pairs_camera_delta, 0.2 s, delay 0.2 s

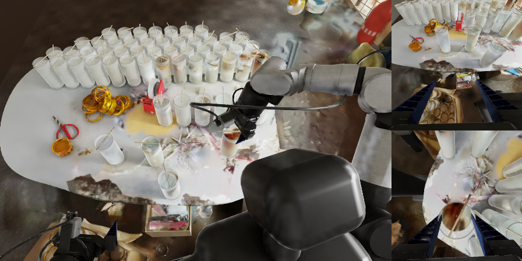R 135 17 841, -29 63 72, -46 -75 48, 70. L -298 278 684, 6 -37 93, 100 6 -4, 103. Camera 921, -1 -52 -85

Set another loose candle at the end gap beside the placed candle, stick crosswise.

R: position x=+52 y=-24 z=+9 rotation rx=+0.8 ry=+15.4 rz=+25.6 grip=-15
